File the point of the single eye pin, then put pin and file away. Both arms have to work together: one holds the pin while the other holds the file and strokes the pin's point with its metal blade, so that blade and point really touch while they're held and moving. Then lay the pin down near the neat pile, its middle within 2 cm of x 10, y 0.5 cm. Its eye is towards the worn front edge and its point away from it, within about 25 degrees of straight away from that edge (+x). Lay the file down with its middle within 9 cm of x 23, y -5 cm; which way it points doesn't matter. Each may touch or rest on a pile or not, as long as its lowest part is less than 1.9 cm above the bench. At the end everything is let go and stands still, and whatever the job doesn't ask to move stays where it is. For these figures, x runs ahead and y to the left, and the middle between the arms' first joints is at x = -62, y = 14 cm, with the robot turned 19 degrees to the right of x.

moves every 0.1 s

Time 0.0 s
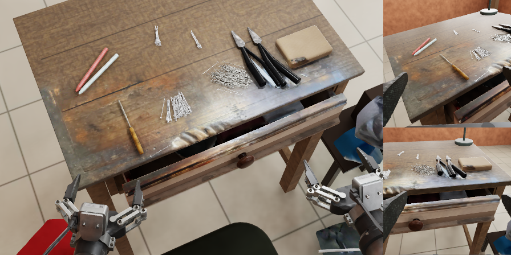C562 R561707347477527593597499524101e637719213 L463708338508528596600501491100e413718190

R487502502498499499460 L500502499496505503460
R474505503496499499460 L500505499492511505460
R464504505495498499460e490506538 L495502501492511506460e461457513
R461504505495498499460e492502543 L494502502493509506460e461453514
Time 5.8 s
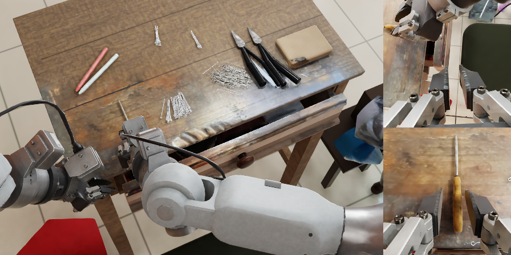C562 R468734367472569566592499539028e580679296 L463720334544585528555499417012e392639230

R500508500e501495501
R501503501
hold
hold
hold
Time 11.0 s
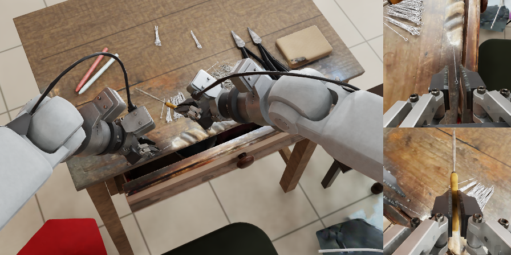C562 R491721376438569536550500587009e606644293 L481734361544585529555499417012e416628262

L502509501
L501506500
L501506500
L500507500
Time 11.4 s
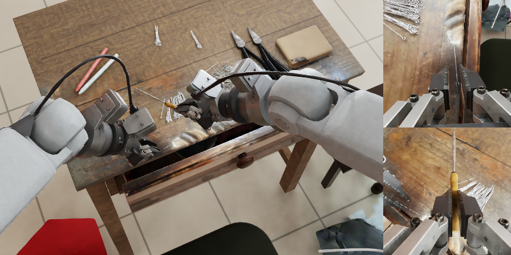C562 R491721376438569536550500587009e606644293 L481736361544585529555499417012e416629263

L500507499
L500505499
L500502500e504497502
L500502499e504497502
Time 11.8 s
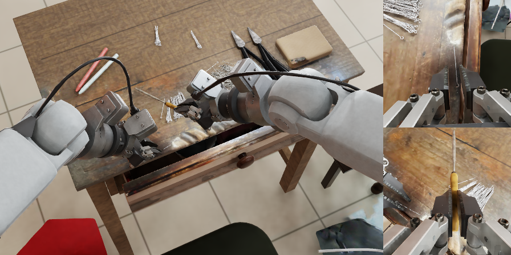C562 R491721376438569536550500587009e606644293 L482737361545585529555499417012e417630264

L498502499
L498502499
L499502499
L499502499
L499502499
L499502499
L499502499
L499502499
L499502499
L499502499
L499502499499499500488
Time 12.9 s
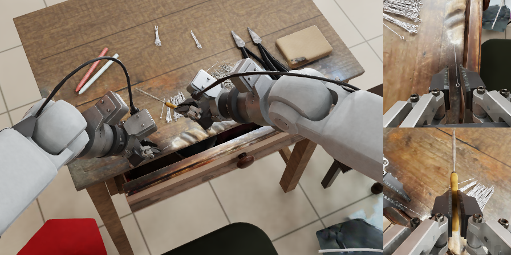C562 R491721376438569536550500587009e606644293 L482737361545585529555499417009e417629264

L499502499499499500488
L500501499500500500493
hold
hold
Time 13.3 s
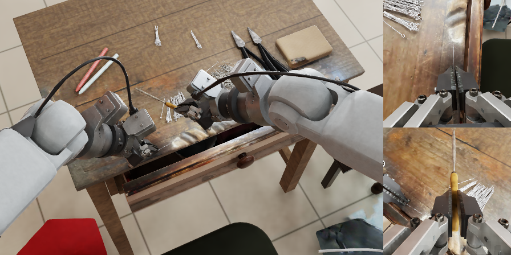C562 R491721376438569536550500587009e606644293 L481737361544585529556499417002e417629263

hold
R499500499 L500491500499499501498
R499500497 L499482501499497501498
R498500496 L497472508500491500498
R498500495 L494466516501485500498
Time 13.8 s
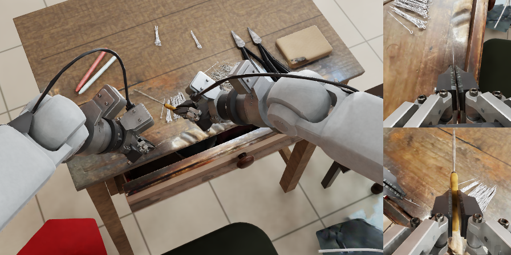C562 R490721375438570536550500587009e606644293 L479733362540587530564498423002e417626262

R498500496e498491499 L493468518501483500498
R498499496e497489499 L494472518500484500498e508480497
R500500497 L497482511500490500498e513479500
R500501497 L494485512501491502498
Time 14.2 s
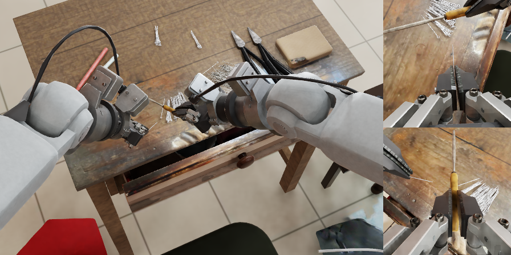C562 R490720374438569536550500587009e606641293 L475725366532587536578498437002e420620261

R499501497 L493486512501489501498
R499501498 L496485512501490501499
L501487508501495500499e516481501
R500500499e497492500 L502488508501496500498e520478502
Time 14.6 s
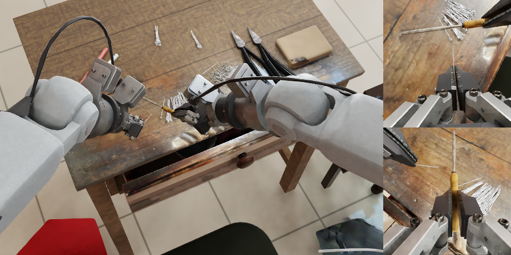C562 R490721374438569536550500587009e606641293 L474723369527588539584498447002e423616262

R500500498e497491500 L495489509501494501499
R500501498 L494489510501493501499
R499501498 L497490509501494500499e516485501
R499501498 L499489509501494500499e520482501
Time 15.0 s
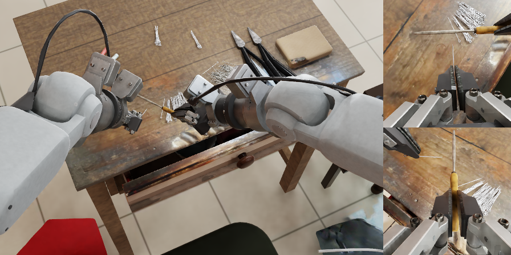C562 R489720373438569536550499587009e605639293 L472722371523589540589498454002e428612263

R499501498 L496489508501495501499
L497491507501497500499
L500493505e505495499
L502493504e505495499
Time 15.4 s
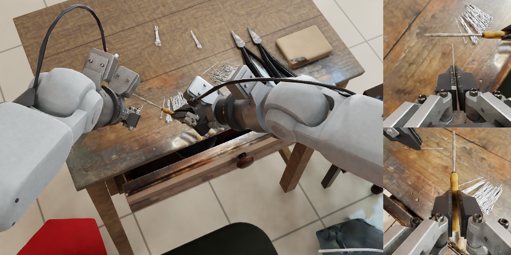C562 R489721373438570536550500587009e605639293 L470721372521589541591498458002e431609263

L502493504
L503493504
L503493503
L503494503
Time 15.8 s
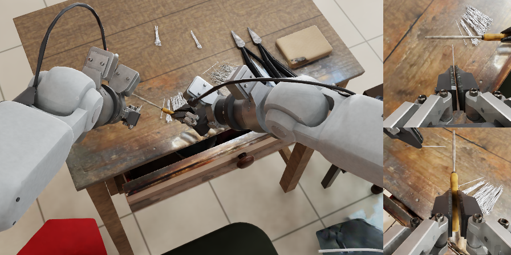C562 R489721373438569536550500587009e605639293 L471720372521589542591499458002e431609263

L502496502
hold
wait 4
R502500493
R504501486
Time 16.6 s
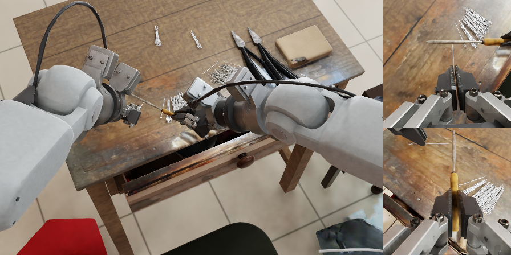C562 R490721371438569536550499587009e606639292 L471719373521588542591499458002e431609263

R507500485
R507499487
R505496493
R503494497
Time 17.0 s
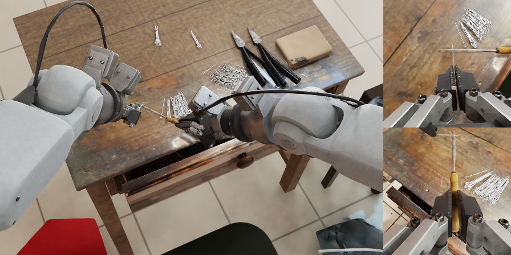C562 R492720367438569536550500587009e610638291 L471719373521588542591499458002e431609263

R499495502
R496497504
R493498505501500501492
R492499506
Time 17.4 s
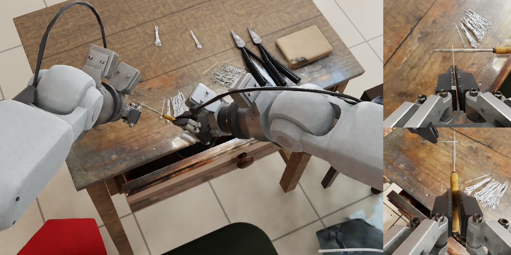C562 R490719368437569536550499587009e608637291 L471719373521588542591499458002e431608263

R491501507501500502492e491499504
R491500508
R494501507501500501492
R495499507
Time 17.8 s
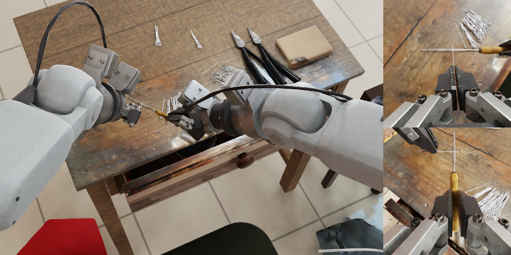C562 R486719371436567537549499587009e605637292 L471719373521588542591499458002e431608263

R500500502500501502492
R504500499
R508500497501500502492
R509500495
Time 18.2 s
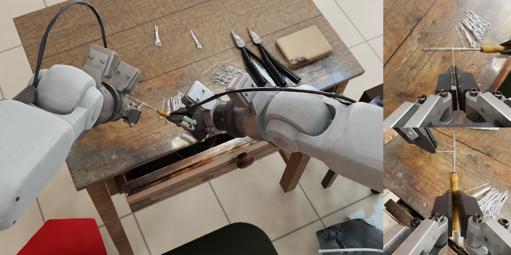C562 R488719370435565538550500587009e607638291 L471719373521588542591498458002e431608263

R510500494
R510500494500500501492
R509499495
R509500496501500501492
